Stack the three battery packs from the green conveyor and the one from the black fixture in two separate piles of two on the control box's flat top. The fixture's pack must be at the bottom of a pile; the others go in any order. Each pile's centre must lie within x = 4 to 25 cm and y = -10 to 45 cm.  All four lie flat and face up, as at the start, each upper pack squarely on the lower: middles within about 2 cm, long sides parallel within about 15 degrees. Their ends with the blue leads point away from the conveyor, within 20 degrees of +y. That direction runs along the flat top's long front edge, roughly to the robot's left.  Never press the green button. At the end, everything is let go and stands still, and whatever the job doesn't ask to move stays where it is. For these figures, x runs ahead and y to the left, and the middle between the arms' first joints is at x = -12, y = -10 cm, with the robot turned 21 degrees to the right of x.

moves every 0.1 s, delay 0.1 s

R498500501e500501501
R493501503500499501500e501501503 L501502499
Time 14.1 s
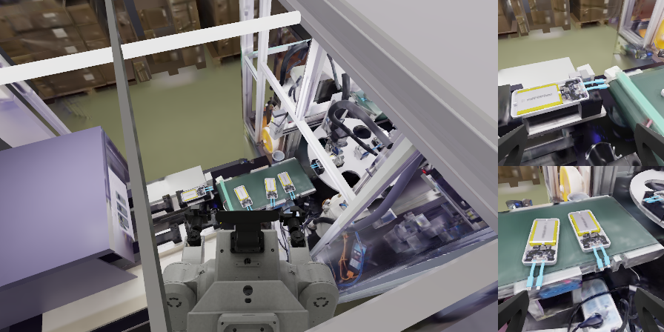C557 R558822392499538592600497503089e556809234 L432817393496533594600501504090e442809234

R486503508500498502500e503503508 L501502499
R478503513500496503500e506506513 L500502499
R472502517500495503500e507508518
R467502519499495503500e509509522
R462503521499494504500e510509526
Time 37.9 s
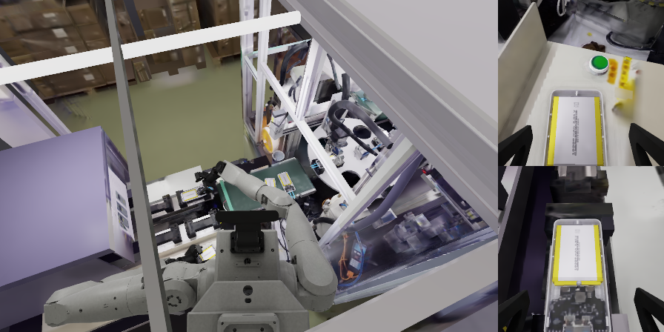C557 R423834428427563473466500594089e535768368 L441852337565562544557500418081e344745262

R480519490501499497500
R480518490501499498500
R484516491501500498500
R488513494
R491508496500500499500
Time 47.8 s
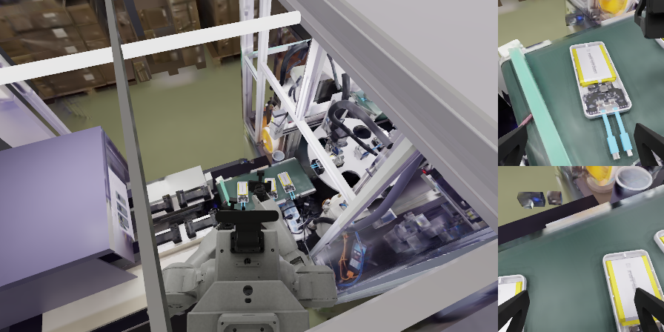C557 R520832441506565576600500493089e559817301 L481834406512550586599501486089e411813270

R526497506500503499500 L515499524500493499500
R525497506500503499500 L513505526500492500500
R528496508501503499500 L514507528499491500500
R526497507 L516500525500493499500e543506515
R523497506501502499500 L510498517501495499500e534504507
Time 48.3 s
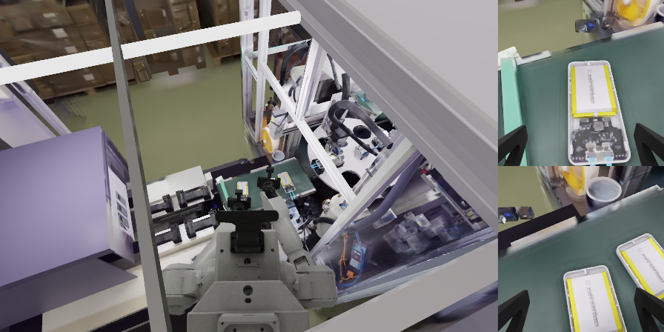C557 R533829445510563577599499488089e563816303 L488835419500550587600500499089e429818280

R519498505 L507501510500497499500
R514499503500502500500 L504505504
R511500502 L502504504499498501500
R510500502 L502501504e516501499
R507501501e508498502 L503500503e516501497
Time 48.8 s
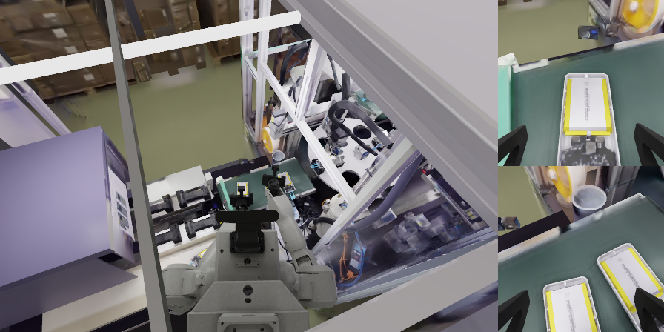C557 R540827447512562578599500485089e566815304 L489835423496549587600500505089e438819282

R508501501500501499500e508498502 L504501500
R511500502 L502503498
R510501502 L500505498
R508501501 L501504498
R506501500 L500503499e506500496
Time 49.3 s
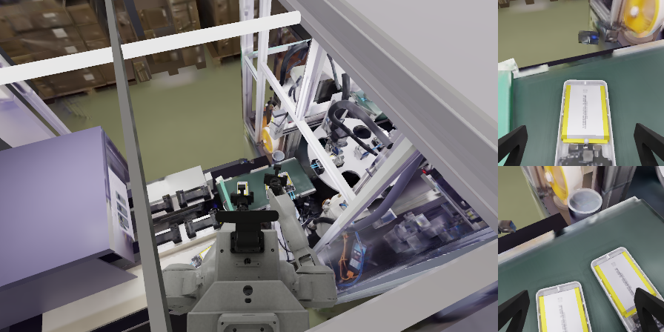C557 R542827448512561578599499485089e569815305 L490834424495549587600500506089e442819282

R504502500 Le506500496
R503502500
R503501500
R503502499
R503502499
R502502499
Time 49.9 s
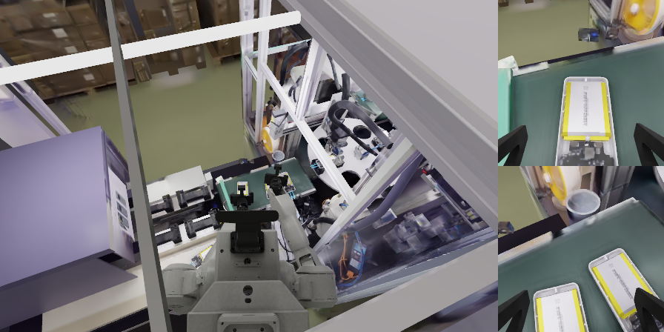C557 R543826448513561578599499484089e569815305 L490835424495549587600500505089e443819281

hold
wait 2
L500504502499500500500
L501509505498500499500
L502516509495500499500
L502520513494501500500
